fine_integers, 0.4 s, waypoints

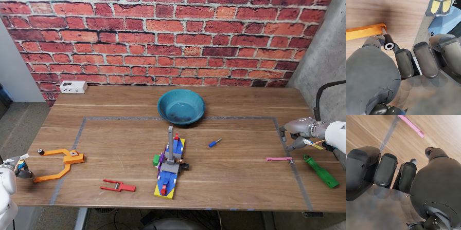R 506 -420 199, 0 1 -100, -100 7 0, 26, tips -19 -138 247, -16 -172 247, -3 -137 150, 18 -140 143, 34 -151 127. L 424 613 62, 2 4 -100, 56 83 4, 18, tips -43 152 235, -43 179 236, -19 146 142, 0 150 131, 19 159 122. Camera 41 8 890, 66 1 -75, 2 -100 0
50596,-42015,19945,-21399,22941,45,2568,-1915,-13822,24656,-1638,-17151,24671,-334,-13708,15010,1823,-14026,14279,3426,-15143,12662,42448,61307,6209,9113,30000,646,1839,-4269,15220,23501,-4314,17930,23569,-1908,14577,14193,0,15006,13134,1892,15884,12211

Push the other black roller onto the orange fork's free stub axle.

50603,-42017,19925,-21387,22940,36,2786,-1883,-13903,24625,-1636,-17146,24669,-340,-13717,15000,1823,-14026,14279,3425,-15145,12661,42337,61414,5321,9112,30031,670,0,-4274,15210,23505,-4311,17924,23567,-1908,14577,14193,-2,15009,13130,1892,15884,12211
